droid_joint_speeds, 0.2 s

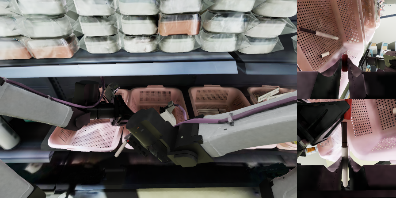R joints 71 90 48 2 32 93, 197 70 113, 71 43 -55, -25 -58 -78, 10. L joints -22 92 35 30 42 -47, 286 50 106, 35 -87 -35, -25 -45 86, 11. Camera -94 5 532, 76 0 -65, -1 -100 -1

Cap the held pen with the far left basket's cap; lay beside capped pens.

[0.00, 0.01, 0.00, 0.02, 0.01, -0.02, 1.00, -0.01, 0.00, 0.02, 0.00, -0.01, 0.02, 1.00]
